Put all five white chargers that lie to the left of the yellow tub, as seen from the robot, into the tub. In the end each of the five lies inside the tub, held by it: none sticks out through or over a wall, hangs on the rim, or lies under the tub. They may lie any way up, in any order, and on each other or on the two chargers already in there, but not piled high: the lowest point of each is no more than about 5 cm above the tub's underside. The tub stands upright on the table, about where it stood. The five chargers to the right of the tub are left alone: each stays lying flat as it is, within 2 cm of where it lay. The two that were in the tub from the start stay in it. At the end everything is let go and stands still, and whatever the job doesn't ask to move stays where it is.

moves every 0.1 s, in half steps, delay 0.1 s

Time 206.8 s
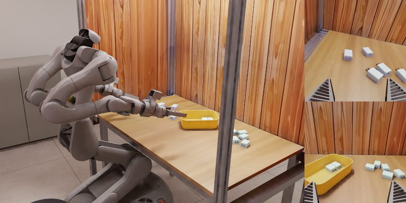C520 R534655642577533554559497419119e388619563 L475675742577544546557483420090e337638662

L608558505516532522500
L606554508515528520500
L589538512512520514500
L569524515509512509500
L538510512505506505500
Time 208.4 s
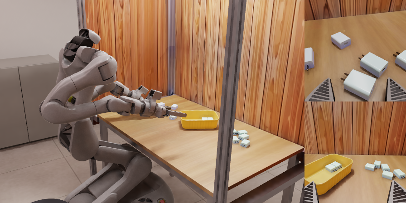C520 R534655642577533554559497419119e388619563 L510698749576556534540500408090e368657698

L505504503498498500460
L500500500500500500460
L500502500500500500468
L500502500500500500468
L500502500500500500468
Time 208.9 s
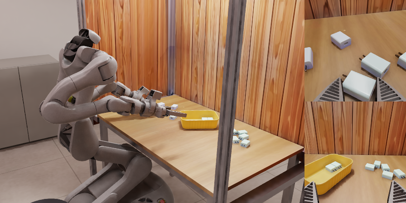C520 R534655642577533554559497419119e388619563 L511698749576556534541500409055e371658699

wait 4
L519470491502500498490
L537438480501500496490
L576416466503504491490
L600414456504506489490
L616428449504510489490
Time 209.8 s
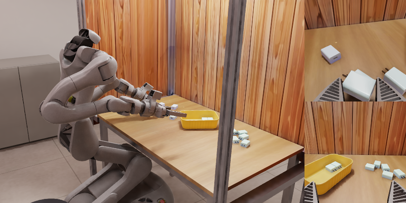C520 R534655642577533554559497419119e388619563 L524686741579552532538500408055e381659700

L621440449503512491490
L625454448501512496490
L627458446502514498490
L629470445502514500490
L629478445500514500490
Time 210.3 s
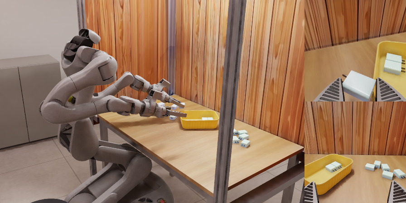C520 R534655642577533554559497419119e388619563 L554678726583550523527500404055e406655703

L631490443500512502490
L630498441498512502490
L615512448499510504490
L600522454499508504490
L575532464499504504490
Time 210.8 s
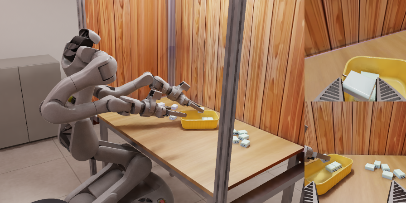C520 R534655642577533554559497419119e388619563 L582683713583554515518500402055e429645706

L556536473501502504490e551456512
L534534483e531468517
L517528503500500502490
L505516507500500502514
L504502501500500500514
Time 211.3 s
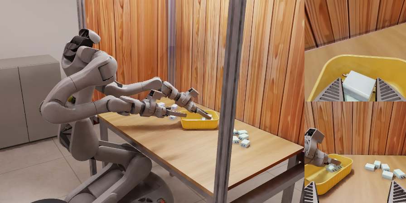C520 R534655642577533554559497419119e388619563 L589691709581557514517500401055e437638707

L504496497500500500513
L504496497
L502496500
hold
hold
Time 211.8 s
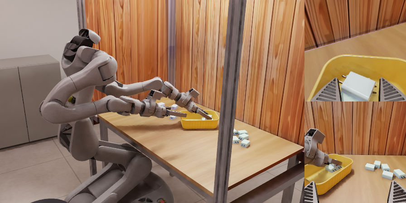C520 R534655642577533554559497419119e388619563 L589690709581556514517500401066e435640708

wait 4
L489466506499500496500
L477432510501500494500
L436436528501498492524
L404454543500498490524
L381484553501496492514
L375500554501496494500
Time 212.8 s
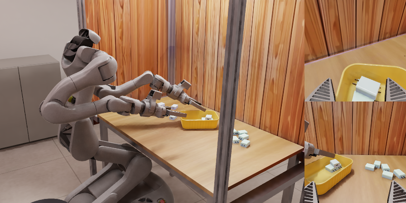C520 R534655642577533554559497419119e388619563 L574676716586549515518500402089e421647710

L372512550501496496500e373544516
L372520550501494496500
L373526554502494500500
L376528550500494500500
L376532548498494502500
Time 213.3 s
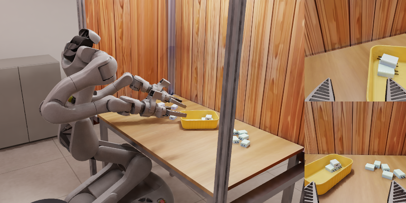C520 R534655642577533554559497419119e388619563 L544677730587546520523500403089e392655712

L377536544499496504500
L381538543499496506500
L383540543499496508500
L406536531497498509500
L425530524497500507500
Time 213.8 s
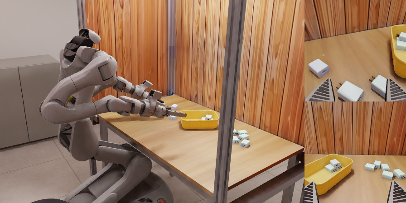C520 R534655642577533554559497419119e388619563 L517685741584550523526500404089e368654711

L459516512
L484508502
hold
hold
hold
